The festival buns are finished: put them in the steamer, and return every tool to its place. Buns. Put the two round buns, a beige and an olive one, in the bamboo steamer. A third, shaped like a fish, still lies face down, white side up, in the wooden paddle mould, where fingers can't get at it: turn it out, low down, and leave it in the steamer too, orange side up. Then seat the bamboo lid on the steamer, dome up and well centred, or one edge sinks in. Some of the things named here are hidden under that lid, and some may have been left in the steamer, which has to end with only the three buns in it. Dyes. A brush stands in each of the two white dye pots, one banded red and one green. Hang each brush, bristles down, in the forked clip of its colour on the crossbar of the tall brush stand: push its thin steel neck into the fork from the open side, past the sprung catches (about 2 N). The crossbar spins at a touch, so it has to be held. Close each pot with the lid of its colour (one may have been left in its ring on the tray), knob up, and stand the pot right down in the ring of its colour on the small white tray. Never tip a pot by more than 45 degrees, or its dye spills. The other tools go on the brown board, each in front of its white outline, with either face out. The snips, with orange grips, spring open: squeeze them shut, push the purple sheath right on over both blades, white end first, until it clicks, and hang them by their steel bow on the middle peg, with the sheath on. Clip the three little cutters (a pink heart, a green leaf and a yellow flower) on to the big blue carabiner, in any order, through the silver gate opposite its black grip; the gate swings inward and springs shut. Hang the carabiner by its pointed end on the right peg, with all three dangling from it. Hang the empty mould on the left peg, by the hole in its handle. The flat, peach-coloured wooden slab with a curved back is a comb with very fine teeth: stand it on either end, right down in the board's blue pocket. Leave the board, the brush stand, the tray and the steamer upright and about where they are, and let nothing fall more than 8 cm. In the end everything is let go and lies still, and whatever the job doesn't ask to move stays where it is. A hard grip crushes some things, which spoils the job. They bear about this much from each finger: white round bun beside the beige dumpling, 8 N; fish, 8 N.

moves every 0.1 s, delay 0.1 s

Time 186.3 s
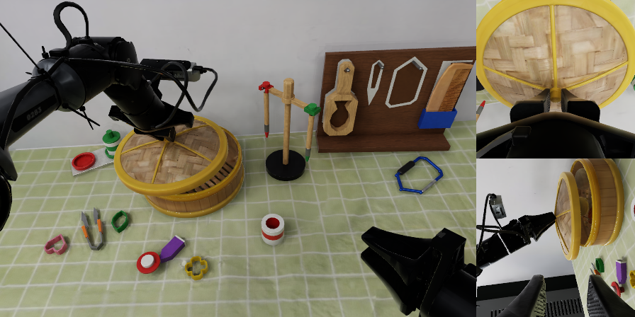C544 R531587304442520579511598484025 L461601374511591540403501524013

L509493506
L506495504
L505497503
L505498503
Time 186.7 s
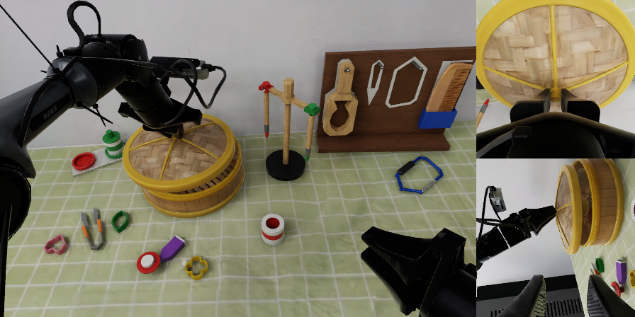C544 R531587304442520579511598484025 L464602376511591540403501526013

L506499504502500501490
L506498505
L504496505
L502493505
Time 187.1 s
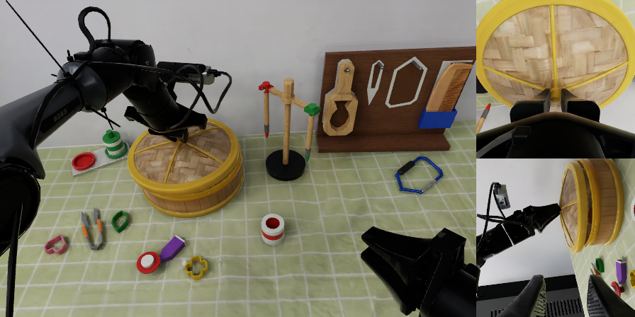C544 R531587304442520579511598484025 L466605376511592538404500527013

L501491505
L500491505
L500491505
L500490505
L500491504
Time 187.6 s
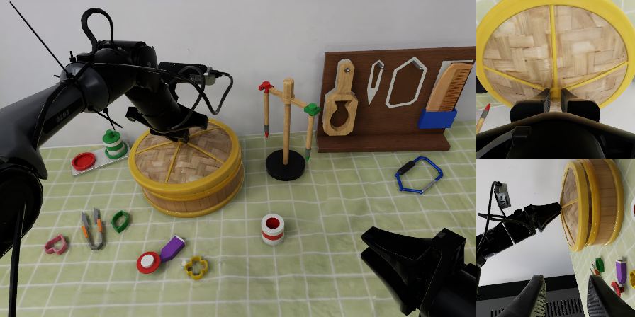C544 R531587304442520579511598484025 L466604376511591539404500527013

L500494502
L501496501
L500497500
L500497500
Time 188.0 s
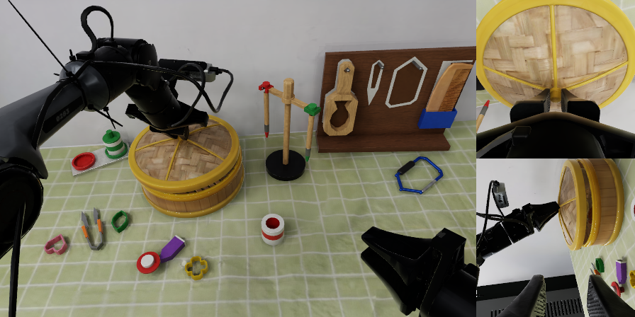C544 R531587304442520579511598484025 L466603377510591541403500526013

L500497500
L500498500
L500498500
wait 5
L501501500
L502503500
L503505500
L503507500
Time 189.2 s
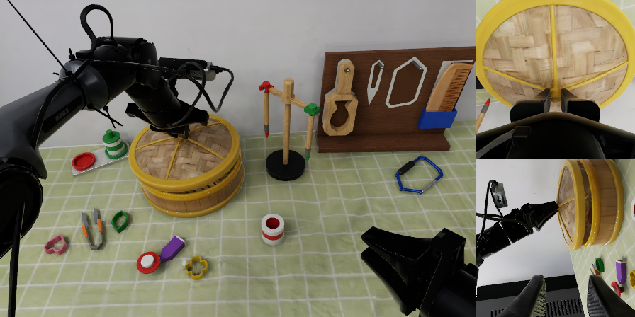C544 R531587304442520579511598484025 L466603377511591541403500526013

L502509500
L500512499
L499514498
L499515498
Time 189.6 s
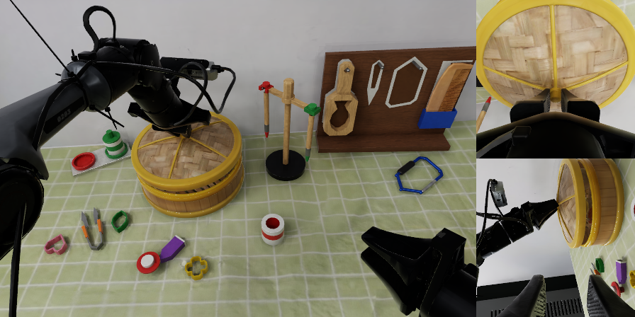C544 R531587304442520579511598484025 L467603378511590542403500526013

L499515498
L499516498
L499514497
L499513497
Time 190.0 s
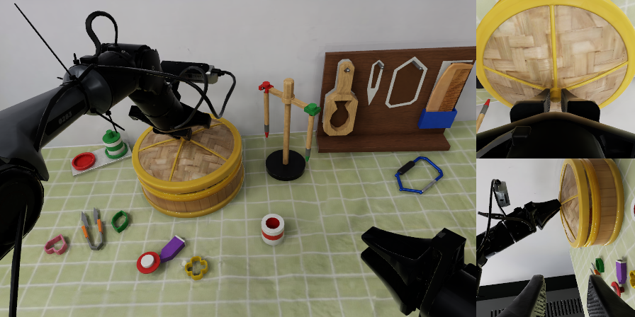C544 R531587304442520579511598484025 L467605378511590543403500526013

L499511498
L500510498
L500510498
L499510498
L499509498
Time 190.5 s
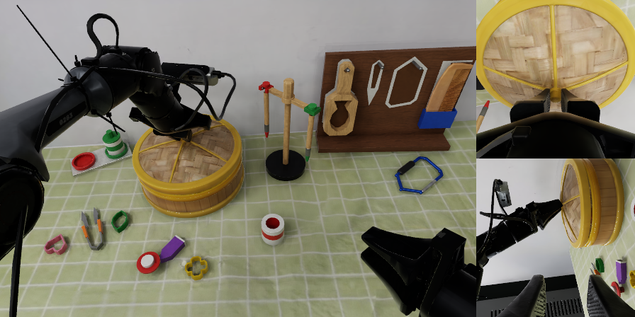C544 R531587304442520579511598484025 L467606378511590542403500526013

L499507498
L500504499
L500502500
L500502500
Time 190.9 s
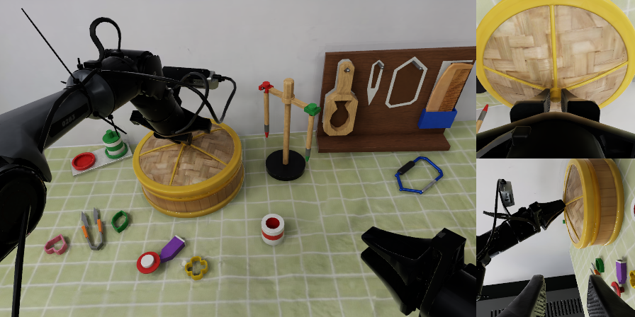C544 R531587304442520579511598484025 L467607377511590541403500526013

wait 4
L500501499500501500528
L500501499500501500528
L500501499500501500521
hold
hold
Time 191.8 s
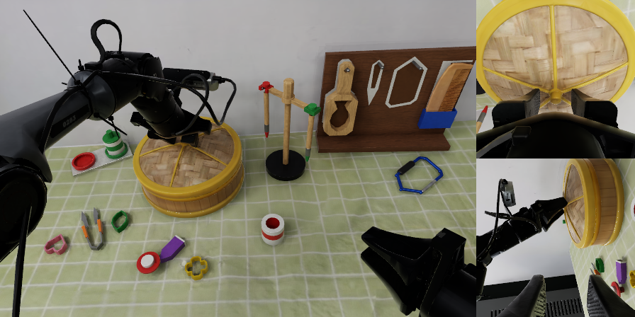C544 R531587304442520579511598484025 L467608377511590541403499526039

hold
hold
L499483496501500500517
L498469493501500500517
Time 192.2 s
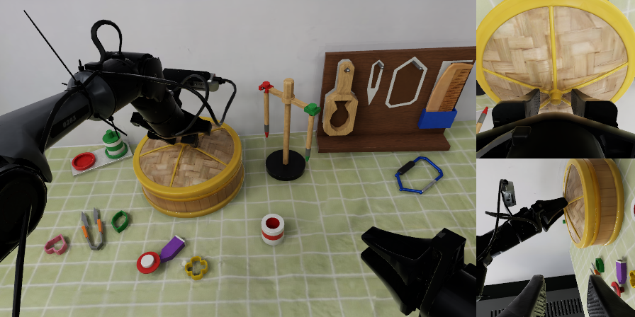C544 R531587304442520579511598484025 L467608377511591541404499527043

L494465480506500503509
L490468469510500506500
L491478471511499506500
L491494472511501505500
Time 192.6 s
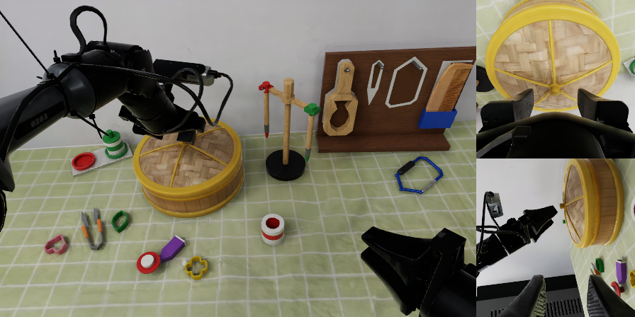C544 R531587304442520579511598484025 L465600370508588546404494527056

L491505470510502505500
L490512466510504505500
L493508476509503504500
L494508477509504502500
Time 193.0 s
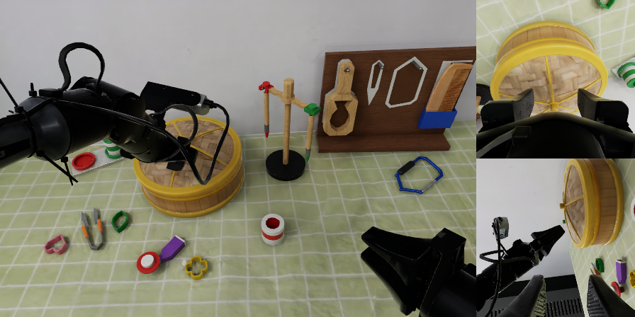C544 R531587304442520579511598484025 L461603359503584554406485529056

L493509474509506500500
L492513467509507500500
L494508476507506499500
L494508476507505497500
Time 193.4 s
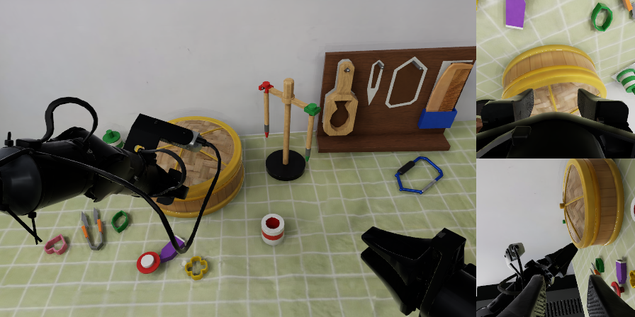C544 R531587304442520579511598484025 L459608349506580560408481535056

L493509473506505495500
L491514467506506494500
L493510476505505495500
L493509476504504494500
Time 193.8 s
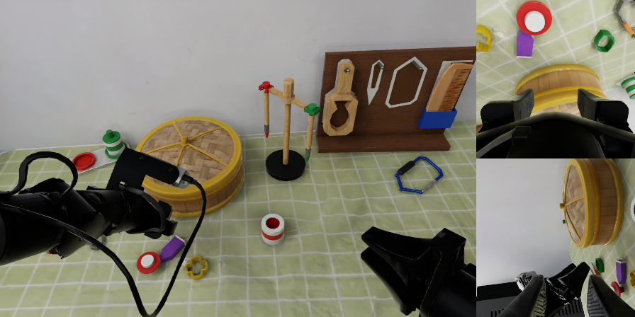C544 R531587304442520579511598484025 L456613339513577563410483540056

L494508477503503492500
L493509475501502492500
L495509478500502492500
L497506484501502494500
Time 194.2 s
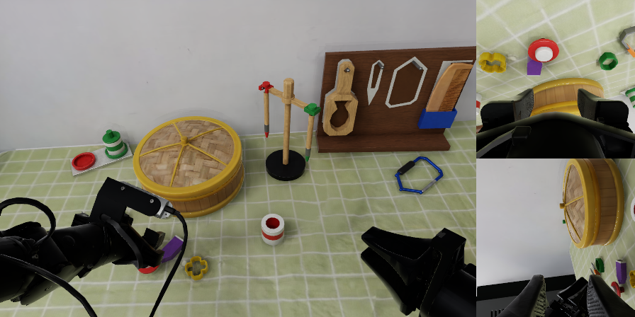C544 R531587304442520579511598484025 L454617330521574564410488543056

L497504487501500494500
L497502490500500494500
L497502492500499495500
L498502493500499496500
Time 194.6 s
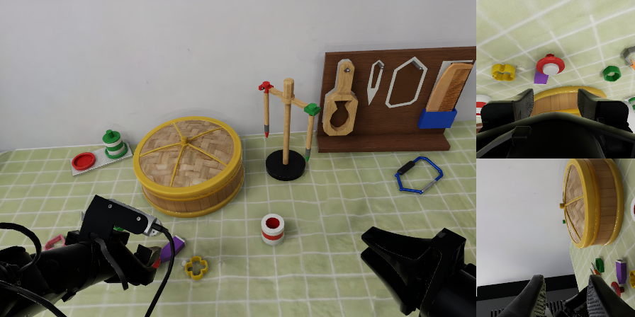C544 R531587304442520579511598484025 L453619326526573563410494544056

L498502493500499496500
L497501493500499496500
L497501493500499496500
L498501495500499497500
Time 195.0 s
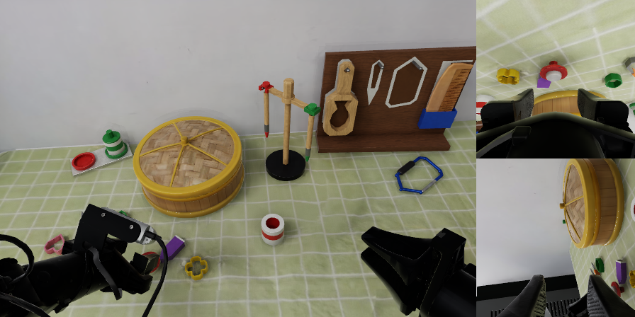C544 R531587304442520579511598484025 L452620323529572563410498544056

L499500498
hold
L499498501
L498499500
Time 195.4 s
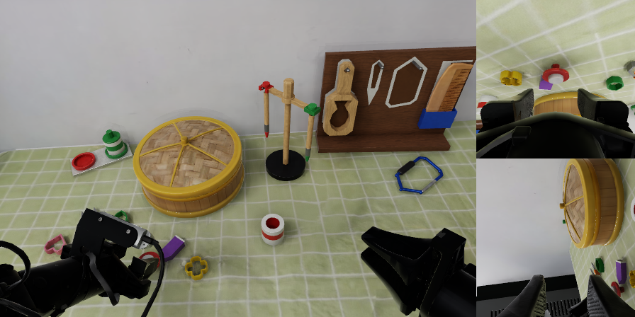C544 R531587304442520579511598484025 L452620322530572562410499544056

L498499500
hold
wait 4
L502507503
L503513506
